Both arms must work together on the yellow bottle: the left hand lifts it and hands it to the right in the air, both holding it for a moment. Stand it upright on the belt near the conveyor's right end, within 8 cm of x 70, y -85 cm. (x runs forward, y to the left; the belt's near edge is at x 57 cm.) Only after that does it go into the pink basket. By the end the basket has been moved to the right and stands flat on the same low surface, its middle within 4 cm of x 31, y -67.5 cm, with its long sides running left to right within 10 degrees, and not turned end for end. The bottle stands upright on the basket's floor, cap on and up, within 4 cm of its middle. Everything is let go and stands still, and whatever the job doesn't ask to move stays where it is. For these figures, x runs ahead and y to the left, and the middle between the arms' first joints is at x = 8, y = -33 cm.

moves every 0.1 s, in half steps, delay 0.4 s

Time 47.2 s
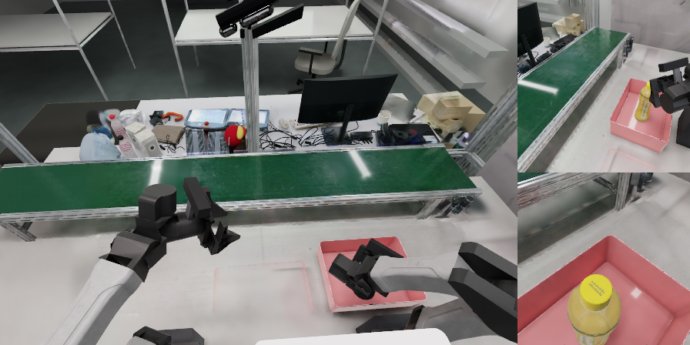C549 R595705324558556559573495432074 L486639329582536545549498413074

R492488506498500508500
R494488504498500506500
R496488502
R496488504
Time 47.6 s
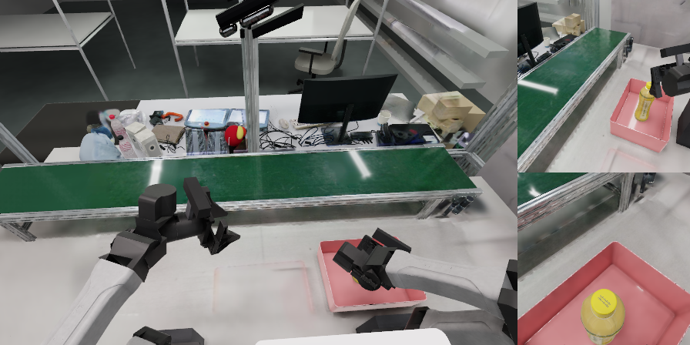C549 R593696325555560558573499432074 L486639329582536545549498413074

R494490506502502506500
R496492504
R498496502
hold
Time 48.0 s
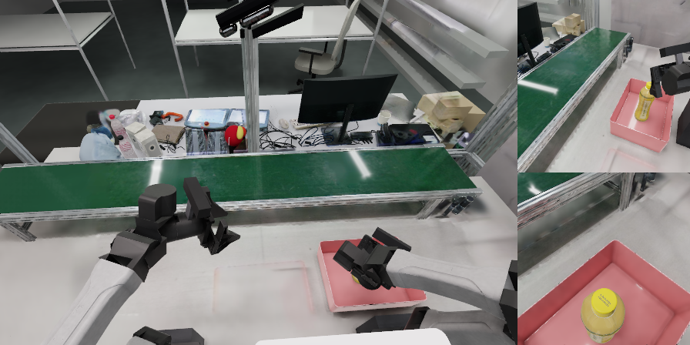C549 R592696325555561558573499432074 L486639329582536545549498413074

hold
hold
hold
hold
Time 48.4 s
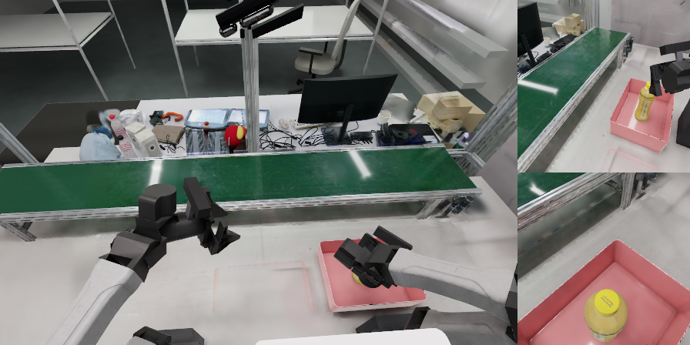C549 R592695326554562557573501431074 L486639329582536545549498413074

hold
hold
hold
hold
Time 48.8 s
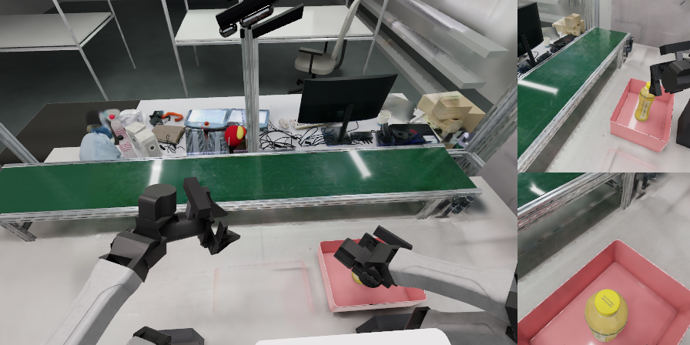C549 R592695326553562557573501431074 L486639329582536545549498413074

hold
hold
hold
hold
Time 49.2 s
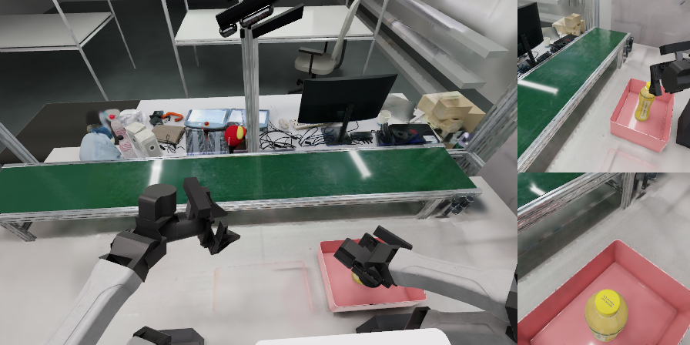C549 R592694326553562558573501431074 L486639329582536545549498413074

hold
hold
hold
hold
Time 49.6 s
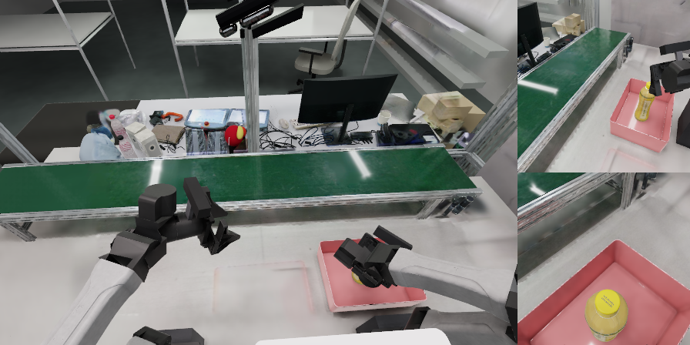C549 R592694326553562558573501431074 L486639329582536545549498413074

done
